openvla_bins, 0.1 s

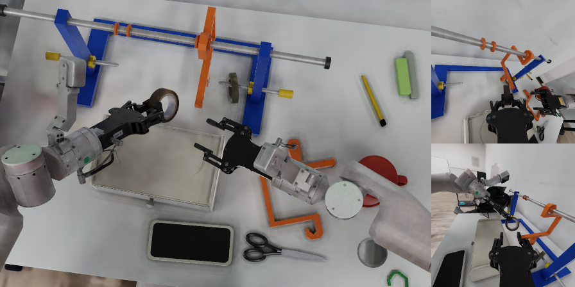R -11 -12 977, -87 -42 26, 45 -89 6, 41. L -116 -64 1000, 65 -45 61, 75 26 -61, 18. Camera 1100, 0 -26 -97

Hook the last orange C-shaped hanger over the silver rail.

138 132 135 121 145 114 124 119 118 140 136 110 120 0
